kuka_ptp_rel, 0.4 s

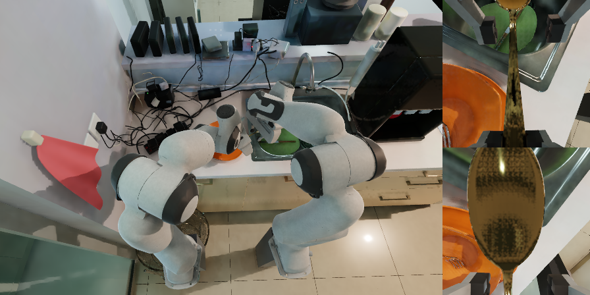R joints 1 0 5 -134 27 120 99, 455 -144 152, -21 38 -90, -90 -43 3, 44. L joints -46 0 11 -139 -15 151 87, 424 -62 150, 11 -23 -97, -91 -42 0, 15. Camera -143 48 1095, 50 -2 -87, -9 -100 -2

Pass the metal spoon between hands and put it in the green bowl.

R: PTP_REL {A1 -0.34, A2 -0.02, A3 0.44, A4 -0.13, A5 0.34, A6 0.28, A7 -0.40}
R: GRIP(44.3)
L: GRIP(0.0)
